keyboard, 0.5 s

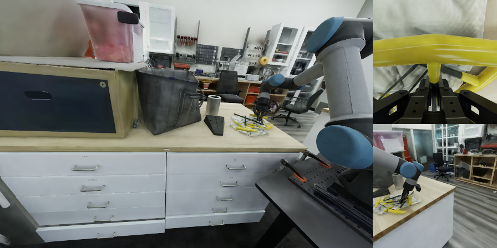R 576 343 861, -19 83 -53, 94 0 -34, 7. Camera 386, 4 45 89, 100 -9 0

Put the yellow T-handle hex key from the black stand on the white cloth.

> f5 x7
